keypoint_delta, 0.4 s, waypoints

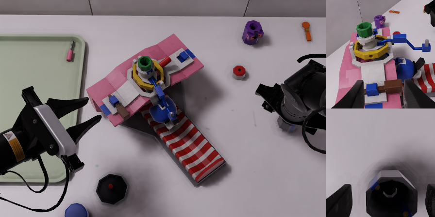R 257 816 369, 16 97 20, 83 -2 -55, 64. L -140 667 313, 74 32 59, 58 15 -80, 34. Camera 864, -1 90 43, 100 1 0

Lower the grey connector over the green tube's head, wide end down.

R501507499497500501498501501 L500500500498499504503501496
